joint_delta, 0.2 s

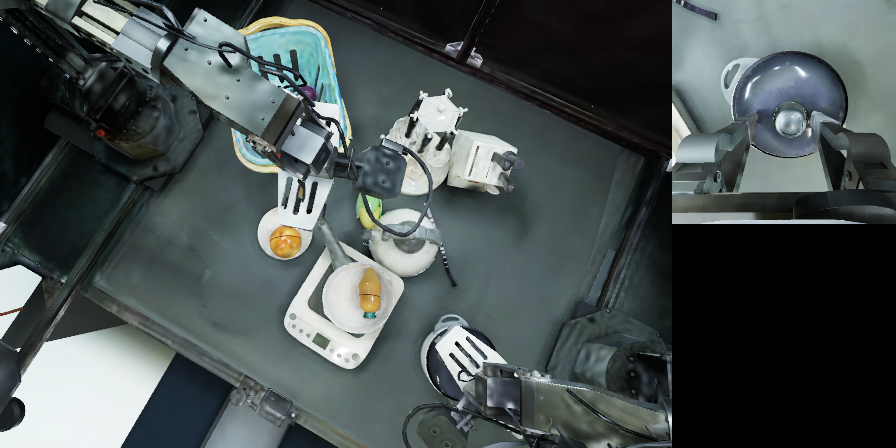R joints 23 -10 39 0 59 -46, -101 -222 85, 0 1 -100, -36 -93 -1, 48. L joints -1 0 9 6 73 -19, 17 97 185, 11 -13 -99, 96 28 7, 55. Camera -117 0 707, 18 9 -98, 47 -88 1

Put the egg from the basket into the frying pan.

R502509500503503502502 L425596382505507336459
